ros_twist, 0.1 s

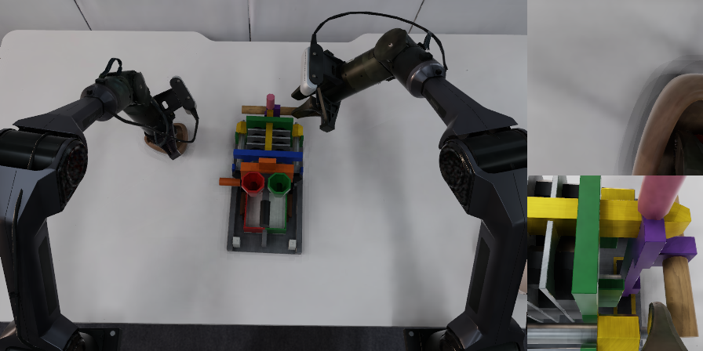R 452 -73 134, 4 67 -74, 100 -6 0, 34. L 440 202 19, 9 -16 -98, -87 -50 0, 9. Camera -1 1 858, 38 0 -92, -1 -100 0

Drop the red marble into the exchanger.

right_twist: {linear: {x: 0.000, y: 0.000, z: 0.000}, angular: {x: 0.00, y: 0.00, z: 0.00}}
right_gripper: {position: 0.034}
left_twist: {linear: {x: 0.008, y: 0.001, z: 0.079}, angular: {x: 0.00, y: 0.00, z: 0.00}}
left_gripper: {position: 0.000}
